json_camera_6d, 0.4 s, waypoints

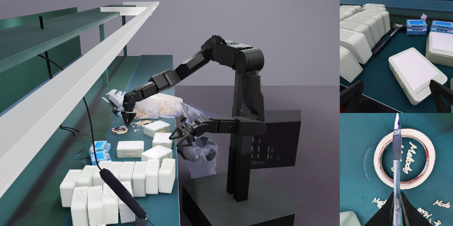R -271 72 2129, -12 96 24, -53 -27 81, 10. L 24 145 1702, -85 49 -18, -36 -29 89, 99. Camera 840, 0 -94 -34
{"right": {"position": [-0.271, 0.072, 2.129], "rotation": [-0.842, 0.030, -0.538, -0.526, -0.266, 0.808], "gripper": 0.010}, "left": {"position": [0.024, 0.145, 1.702], "rotation": [-0.381, -0.821, -0.425, -0.356, -0.294, 0.887], "gripper": 0.099}}

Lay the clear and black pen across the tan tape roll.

{"right": {"position": [-0.292, 0.068, 2.122], "rotation": [-0.845, 0.014, -0.535, -0.516, -0.289, 0.806], "gripper": 0.000}, "left": {"position": [0.024, 0.146, 1.703], "rotation": [-0.381, -0.821, -0.424, -0.356, -0.294, 0.887], "gripper": 0.099}}
